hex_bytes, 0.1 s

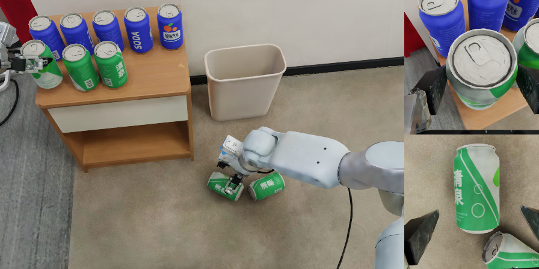R 98 1102 470, -18 98 9, 46 0 89, 88. L -387 636 588, 22 66 71, 96 0 -30, 66. Camera 1193, 0 86 51, 100 0 0

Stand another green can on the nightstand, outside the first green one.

7FE7FB88C7FC7F77F52407DA804823800800800C17
